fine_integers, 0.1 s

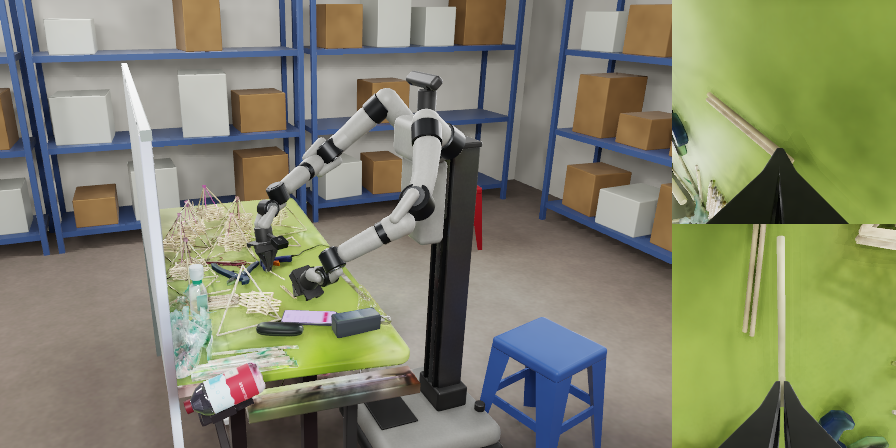R 524 -5 66, -6 21 -98, 95 32 1, 2. L 466 107 13, 24 -63 -74, -26 69 -67, 0. Camera 918 1697 849, -32 -88 -34, -94 34 0
52418,-510,6621,-17234,-24158,-2051,209,46592,10744,1339,-5061,27712,-10737,0

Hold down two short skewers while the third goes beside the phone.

52359,-812,6923,-17303,-24149,-1795,0,46586,10746,1341,-5061,27713,-10738,0
